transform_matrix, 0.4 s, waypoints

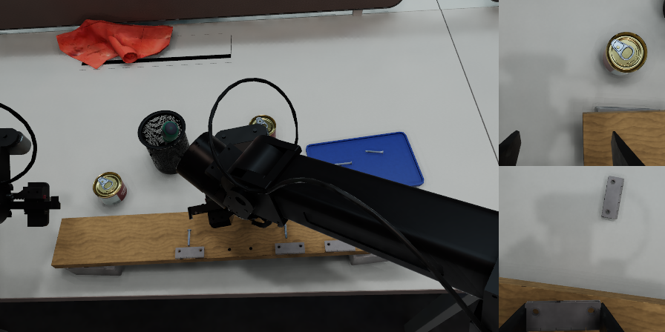R 296 41 95, 40 8 -91, 20 -98 0, 46. L 274 375 141, 50 1 -86, 0 -100 -1, 57. Camera -3 -10 691, 53 7 -85, 3 -100 -7
right matrix: 0.893 0.202 0.404 0.296 0.185 -0.979 0.080 0.041 0.411 0.004 -0.912 0.095; gripper: 0.046
left matrix: 0.864 0.004 0.503 0.274 0.000 -1.000 0.008 0.375 0.503 -0.007 -0.864 0.141; gripper: 0.057

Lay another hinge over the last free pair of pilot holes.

right matrix: 0.904 0.099 0.417 0.249 0.094 -0.995 0.034 0.048 0.418 0.009 -0.908 0.094; gripper: 0.041
left matrix: 0.864 0.004 0.503 0.274 0.000 -1.000 0.008 0.374 0.503 -0.007 -0.864 0.141; gripper: 0.058
